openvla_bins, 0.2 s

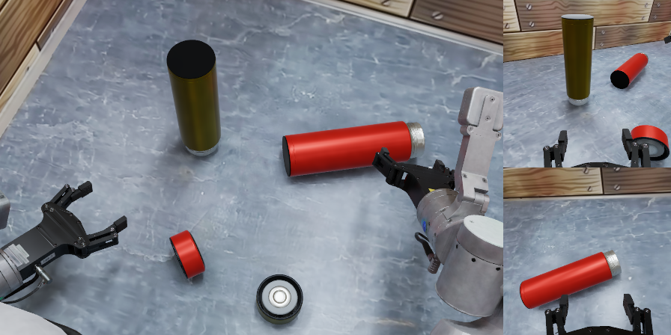R 217 -6 818, -1 -41 91, 97 21 10, 70. L -206 55 822, 69 -49 54, 72 59 -38, 70. Camera 865, 1 -47 -88

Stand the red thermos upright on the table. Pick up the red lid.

131 115 135 106 112 137 255 137 145 126 126 137 140 255
